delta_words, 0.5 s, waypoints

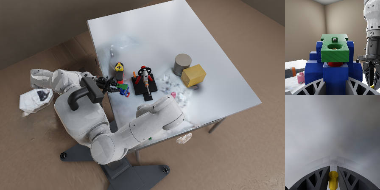R -2 1169 480, -6 97 22, -97 -1 -23, 10. L -158 1064 672, 92 -13 -38, -37 4 -93, 25. Camera 1199, 0 86 51, 100 0 0

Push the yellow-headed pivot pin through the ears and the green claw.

R left 56 up 141 away 32 tipaway 4 cw 13 tipleft 13 close 10 L tipaway 0 close 25
